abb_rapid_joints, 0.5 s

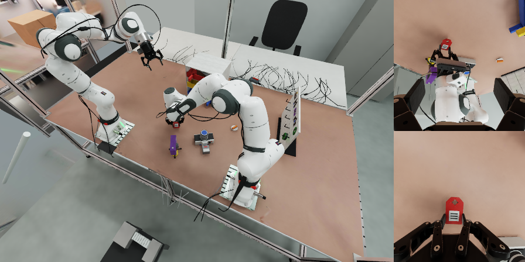R joints 58 33 15 -108 -16 139 50, 189 80 51, 3 -1 -100, 55 -84 2, 48. L joints -3 -19 -5 -130 -38 97 -53, 377 306 374, -24 -57 -79, 83 -54 13, 88. Camera -466 -403 1069, 53 25 -81, 43 -90 0
T_ROB_R: MoveAbsJ [58.2,33.1,15.4,-108.0,-16.3,138.9,50.2], vmax, fine, tool0;
T_ROB_R: g_MoveTo 47.9;
T_ROB_L: MoveAbsJ [-2.6,-18.7,-5.1,-129.9,-38.1,97.2,-52.6], vmax, fine, tool0;
T_ROB_L: g_MoveTo 87.7;

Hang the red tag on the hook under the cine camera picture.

T_ROB_R: MoveAbsJ [56.8,32.6,17.0,-108.7,-15.1,138.8,49.3], vmax, fine, tool0;
T_ROB_R: g_MoveTo 8.2;
T_ROB_L: g_MoveTo 87.8;
